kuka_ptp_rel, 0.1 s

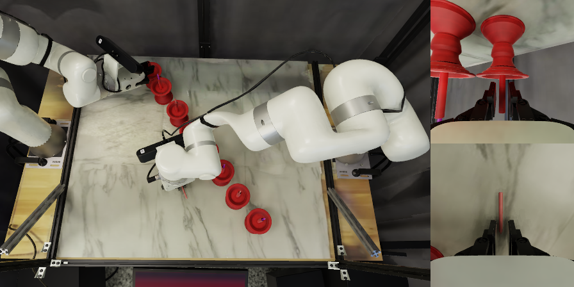R joints 14 40 -90 1 49 79, -148 60 20, 0 1 -100, -41 91 1, 14. L joints 30 -11 -17 151 36 -166, 255 190 101, 67 -58 -47, 65 76 -1, 18. Camera -341 -27 947, 35 -3 -94, 1 -100 3

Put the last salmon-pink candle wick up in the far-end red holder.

R: PTP_REL {A1 -0.03, A2 0.37, A3 -0.40, A4 0.08, A5 0.43, A6 0.28}
R: GRIP(8.2)
L: PTP_REL {A1 0.10, A2 0.20, A3 -0.29, A4 -0.14, A5 -0.25, A6 0.42}
L: GRIP(13.6)
